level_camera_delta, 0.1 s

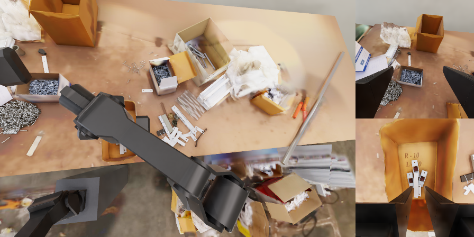R -103 522 81, -8 100 6, 99 7 8, 20. L -341 338 187, -20 63 75, 97 0 26, 86. Camera 630, 17 96 23, 98 -17 0

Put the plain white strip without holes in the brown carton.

R521458501508500510530 L500500500500500500500
